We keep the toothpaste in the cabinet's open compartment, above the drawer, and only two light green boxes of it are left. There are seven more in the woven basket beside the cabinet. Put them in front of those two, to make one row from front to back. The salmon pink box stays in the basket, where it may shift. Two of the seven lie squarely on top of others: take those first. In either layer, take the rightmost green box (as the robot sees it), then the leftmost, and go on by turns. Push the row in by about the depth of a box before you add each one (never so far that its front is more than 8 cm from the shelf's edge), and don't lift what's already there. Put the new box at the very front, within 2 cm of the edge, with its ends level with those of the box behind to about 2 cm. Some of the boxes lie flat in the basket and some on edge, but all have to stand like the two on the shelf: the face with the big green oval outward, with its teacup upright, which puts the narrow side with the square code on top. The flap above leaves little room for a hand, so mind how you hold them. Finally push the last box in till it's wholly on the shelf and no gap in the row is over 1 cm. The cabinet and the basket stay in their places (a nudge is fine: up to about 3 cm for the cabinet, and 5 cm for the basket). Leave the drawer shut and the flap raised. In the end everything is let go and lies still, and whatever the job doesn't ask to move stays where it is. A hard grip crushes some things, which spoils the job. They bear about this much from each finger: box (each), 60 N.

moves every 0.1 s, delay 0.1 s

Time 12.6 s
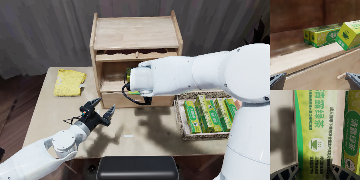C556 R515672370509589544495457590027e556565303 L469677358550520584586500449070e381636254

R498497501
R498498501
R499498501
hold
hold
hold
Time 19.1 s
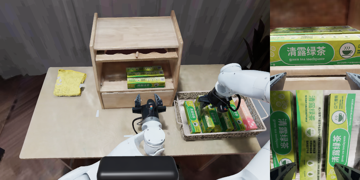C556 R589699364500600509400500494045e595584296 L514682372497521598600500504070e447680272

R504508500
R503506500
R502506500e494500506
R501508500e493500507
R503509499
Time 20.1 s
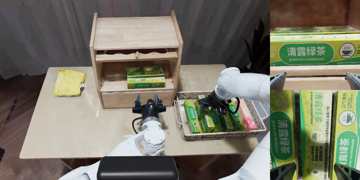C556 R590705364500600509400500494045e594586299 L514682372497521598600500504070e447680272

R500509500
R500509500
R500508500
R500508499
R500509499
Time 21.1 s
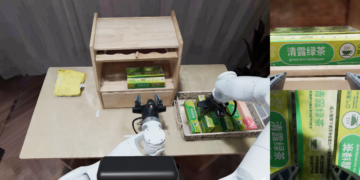C556 R590710364499600509400500493027e592589302 L514682372497521598600500504070e447680272

R501501499500500499491
hold
hold
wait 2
R500495499 L500500503
R500490499 L500500505
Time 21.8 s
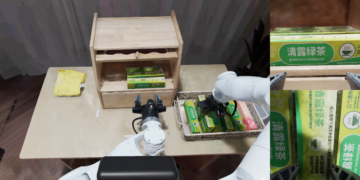C556 R590710364500600509400500493027e592588301 L514682372497521598600500503070e447680272

R500470499 L499500516
R500452498 L498501526
R497441497502502501490 L496500532
R494439494502503502490 L496501533
R490440495502505502490 L496501533
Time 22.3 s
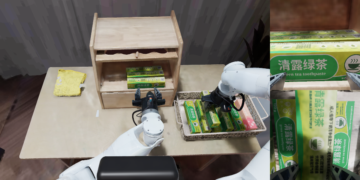C556 R590692361500600507400500495027e593578294 L514681382497521598600500503070e449678277

R486441496502508502490 L495501532
R479458499502511503490e478468488 L496501524
R475474502502514504490e472473497 L496500517
R472489500501517504490 L498501508
R468495501501519504490 L498501503
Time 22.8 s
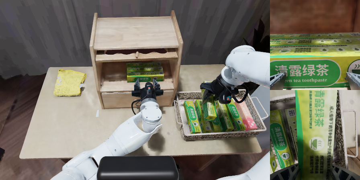C556 R579672359494599509402493516027e585563286 L513681394497521598600500503070e451675283

R464499499502520504490 L500501483
R463499500503521505490 L501501465
R462498498502521505490 L497501448500503500500
R461498499503521505490 L490499439500506500500
R459498500504521504490 L468497448500513500500
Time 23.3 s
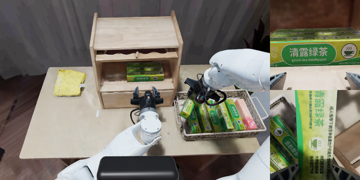C556 R560672359489598516417482553027e573556287 L511682379499520598600500501070e443676275

R460498500504521504490 L451494461500520499500
R459498503505521504490e490497500 L435491474500522500500
R460498505505521504490e492500503 L435488478501523499500
R457499507505521504490 L436488482501521500500
R458500509506521503490 L440491483500521501500
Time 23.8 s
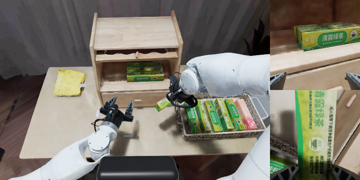C556 R541671361491595529448471580027e565554288 L484680362535521591593499464070e399662259

R458500509506519503490 L459494490501513501500
R459500509505519502490 L475498496501506501500
R463499511505518501490 L491502497
R466499511505515501490e485512516 L494502501
R473500511504512501490e489512515
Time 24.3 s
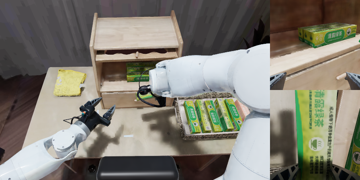C556 R522671367501592540482461590027e554556294 L469677358551520584585500448070e382638252

R477500510503510501490
R485499509503507500490
R489499507502504500490
R495499504
R497498502
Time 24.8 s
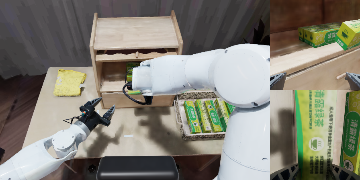C556 R514671371506590543494457590027e549560299 L469677358551520584585500448070e382638252

R499498501
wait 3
R499499503
R499500505
R499503512
R500505519
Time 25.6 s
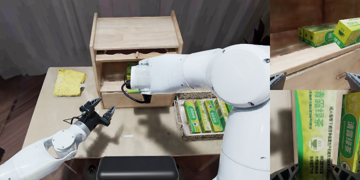C556 R513671372506590544495457590027e548561300 L469678358551520584586500448070e382638252

R500508522499501500490
R499510522
R499513520
R499515518
R500512512
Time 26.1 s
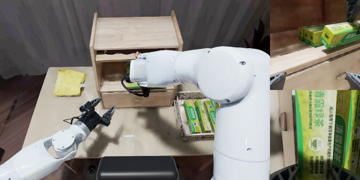C556 R513676382507590543496457590027e545567305 L469678358551520584586500448070e382638252

R500507507e502509507
R500503503e504505504
hold
hold
hold
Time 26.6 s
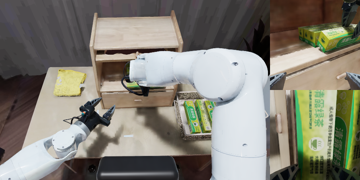C556 R512678385507590543496458590027e545571308 L469678358551520584586500448070e382638252

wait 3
R500499501499500500519
R500499503499500500519
R500500504500500500513
R500502501
R500494498
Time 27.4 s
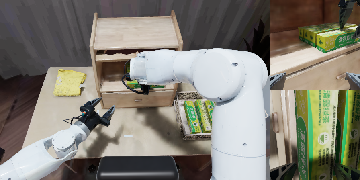C556 R513678386507590542496458591045e545571308 L469678358551520584586500448070e382638252

R500486496
R500476488
R501470480
R502472477 L501500500
R504476478500501501500e517482483 L503500501500499500500
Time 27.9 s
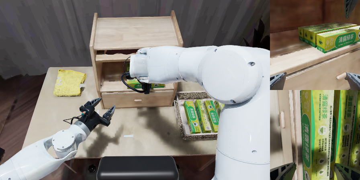C556 R513669381507590542496458591045e548565303 L469678358551520584586500448070e383640253

R513487481499504501500e520489489 L516501505500494500500
R519495484498506502500 L530501509500489500500
R532500483496511503511 L548500511500486499500
R543500483495514503511 L555501514501483499500
R556500483495518504506 L559502515501482498500
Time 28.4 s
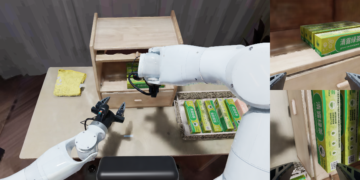C556 R524664372509592538508461592053e558559296 L482679363533521592594501466070e397658258

R563500482494521506500 L558505516500481499500
R569500483494523507500 L556505516499482500500
R571500483495524507500 L554506515499483500500
R572501486496524508500 L539505511500488500500
R571501488496524509500 L525505507500492501500
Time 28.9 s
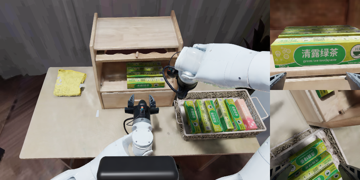C556 R557664364511596526546472584056e577559288 L509681370502521598600499498070e438680269

R572500494497525509500 L509502505500495501500
R571499498499526509500 L505499502
R572505500500526509500
R571511500500525509500e519514496 L500498501
R571529500500525509500e519522504 L500498501
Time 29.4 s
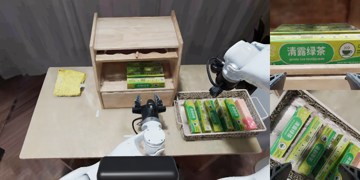C556 R593665362505598519582485556056e593566281 L514682372496521598600500504070e447680271

R572543500501525509500
R566555501501523508500
R559558505502521507500
R545559507502517505500
R537560508501513504500
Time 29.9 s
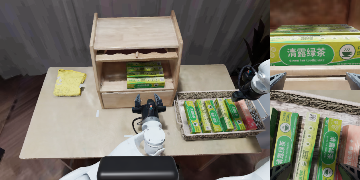C556 R625688364499597523598497519056e603584286 L514682372496521598600500504070e448680271

R523556507500508503500
R516554504500505501500
R505539502e499533510
R500526499e500522504
R499512500 Le502502495
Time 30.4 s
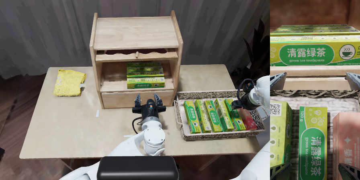C556 R634712367499597524600499508056e603603295 L514682372496521598600500504070e448680271

R499505500 Le502502495
R498500502 L500502499
R497500502
R497500502
R498500501
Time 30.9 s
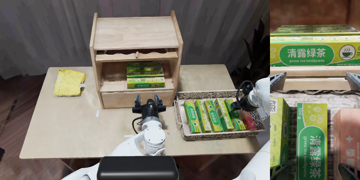C556 R635714367499597524600499507056e603605296 L514682372496521598600500504070e448680270

R499500501
hold
hold
R499503499
R499505498
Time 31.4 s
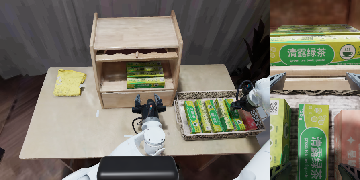C556 R634714367498597524600500508056e603606296 L513682372496521598600500504070e448680270

R498507497
R498508497
R499506497
R500506498
R500507499
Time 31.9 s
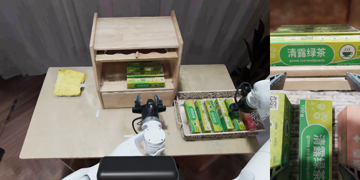C556 R633717366498597524600500508056e603607296 L514682372496521598600500504070e448680270

R501508499
R500507500
R500505500
R500505500
R500506501
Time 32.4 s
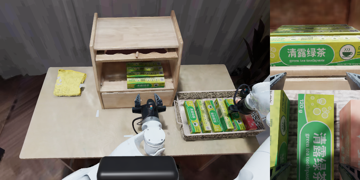C556 R634720366498597524600500508056e602609297 L514682372496521598600500504070e448680270

R500507500
R500508500
R500505500
R500502500500501500472
R500501501500501500472
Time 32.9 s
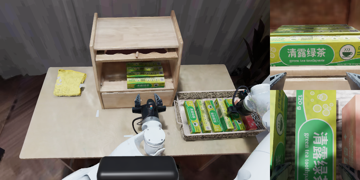C556 R634723366498597524600500507050e601611298 L514682372496521598600500504070e448680270

R500501500500500500484
R500501499500500500488
R500501499500500500488
R500501499500500500488
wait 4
R500496499 L500500503
R500492499 L500500506
R501472499 L498501518
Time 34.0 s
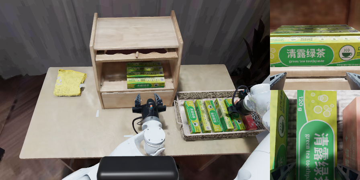C556 R633722366498597524600500507042e602610297 L514681372496520598600500504070e449680271

R502454500 L498502527
R501438503 L496500534
R500433503 L496501536
R494431504501496500490e510467473 L495501536
R487431503501492500490e507470474 L495501535
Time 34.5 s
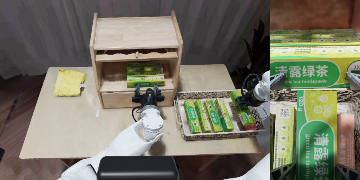C556 R633698365499597522600499508042e605594289 L513681387497520598600499503070e451677278

R470437505502486502490 L495501527
R461443503502480501490 L496501519
R446463501501473499490 L498502509
R436479501502469498490 L498501503
R425492498502467498490 L500501481
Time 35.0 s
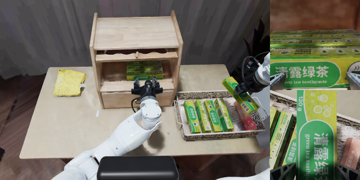C556 R614673366491597522591499542042e605580281 L512681397496520598600500504070e452675283

R422496498503467496490 L501501462
R419498499505466495490 L497501443500504500500
R419498499507465494490e493493504 L490499434500506500500
R420499499509466495490e493497506 L468497445500513500500
R416499501510466497490 L452494459500520499500
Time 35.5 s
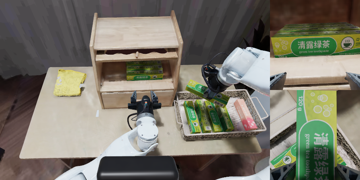C556 R575671366486596523550486586042e599573282 L508682374503521598600500497070e439678270

R418500501509468497490 L434491473500522500500
R419500502509470497490 L436488478501524499500
R423500504510476498490e482504524 L436488483502521500500
R425500504510482500490e483509525 L440491483501520501500
R435501504509489501490 L459495489500513501500e460435488
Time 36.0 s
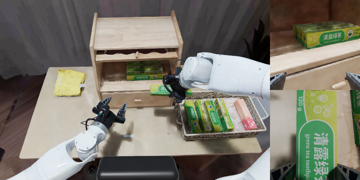C556 R535671369477592532502468595042e590571292 L478678360543520588590499457070e392655255

R444501504508494500490 L476498496500506501500
R461501504506497500490 L492501498
R473500503505498500490 L495502501
R487500502e497506506 L498501500
R493500500e501506504 L498501500
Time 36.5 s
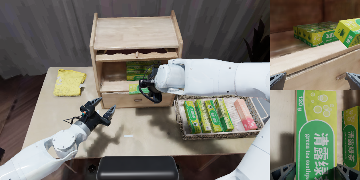C556 R514671371474588541495457590042e582573300 L470677358551520584586500448070e382639252

R498500501 L498501500
hold
R501498502
R501498501
R501498502
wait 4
R500500502502500500490
R500500504503500500490
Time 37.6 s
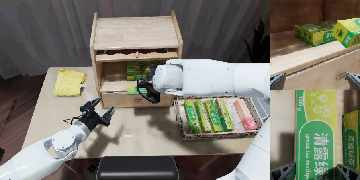C556 R512671371474587541495456590042e582575301 L469677358551520584586500448070e382638252

R499504510510500501490
R498506517516500501490
R499513516519500501490
R498514519521500501490
R499520516521500501490
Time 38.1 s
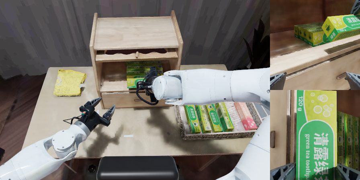C556 R512671381473572564496433574042e583581303 L469677358551520584586500448070e382638252

R498520517522500501490e499540518
R498523512518500501490e498542517
R498521512517500502490
R498515508511500501490
R499513501504500500490
